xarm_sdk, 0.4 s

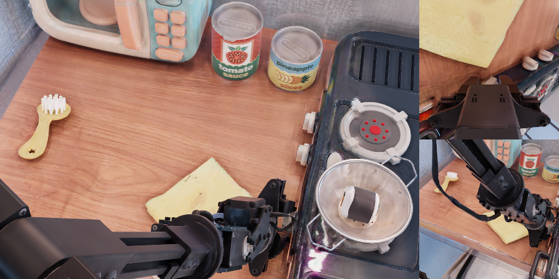R 279 -135 30, 58 -24 -78, 80 0 60, 26. Camera 6 -129 594, 53 14 -84, 26 -97 0
arm.set_servo_cartesian([279.1, -135.3, 30.2, 142.4, 11.2, 81.6])
arm.set_gripper_position(432)

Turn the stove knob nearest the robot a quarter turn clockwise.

arm.set_servo_cartesian([279.0, -135.9, 29.2, 130.6, 6.0, 83.2])
arm.set_gripper_position(245)
